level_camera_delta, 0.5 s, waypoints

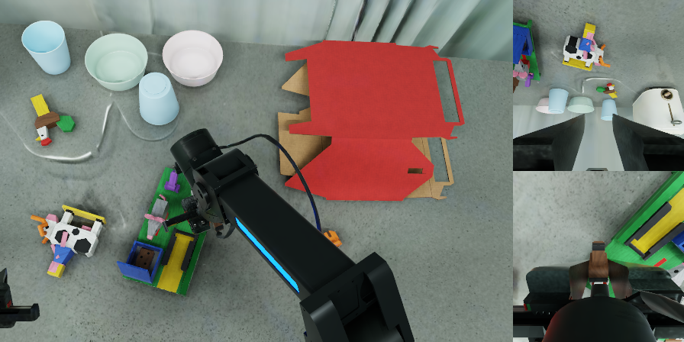R -8 793 265, -6 99 15, -91 0 -40, 22. L -289 644 122, -1 71 70, -100 1 -2, 30. Camera 853, 8 91 40, 100 -8 0

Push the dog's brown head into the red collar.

R495504510499500499488 L500500500500500500501
